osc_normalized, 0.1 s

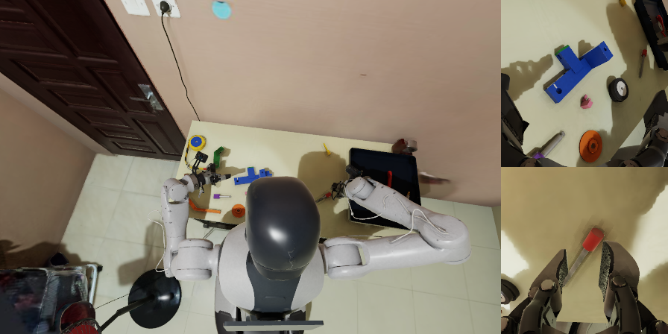R 314 -366 84, 27 12 -95, -53 -81 -25, 32. L 388 191 174, 47 -78 -41, -50 -62 61, 121. Camera 26 56 1227, 34 1 -94, -1 -100 -1

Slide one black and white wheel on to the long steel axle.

[0.007, -0.006, 0.005, -0.026, -0.045, 0.108, 0.47, -0.030, -0.088, -0.025, 0.013, 0.102, -0.039, -1.00]
